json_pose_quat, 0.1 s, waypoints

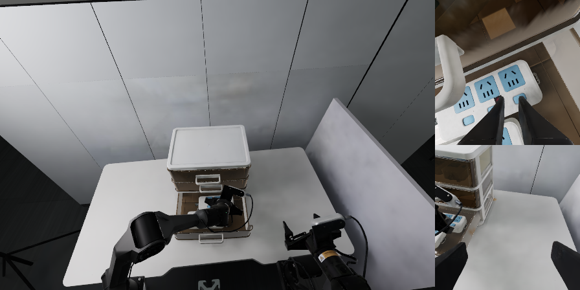R 108 -304 267, 88 5 -46, 11 -99 9, 100. L 289 -77 76, 58 -14 -81, -39 -91 -13, 16. Camera -118 -29 920, 67 -4 -74, -9 -100 -3
{"right": {"position": [0.108, -0.304, 0.267], "rotation": [0.011, 0.852, 0.070, 0.518], "gripper": 0.100}, "left": {"position": [0.289, -0.077, 0.076], "rotation": [0.003, 0.926, -0.212, 0.311], "gripper": 0.016}}

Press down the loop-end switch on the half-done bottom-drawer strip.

{"right": {"rotation": [0.012, 0.852, 0.070, 0.518]}, "left": {"position": [0.290, -0.076, 0.059], "rotation": [-0.010, 0.928, -0.215, 0.305], "gripper": 0.015}}
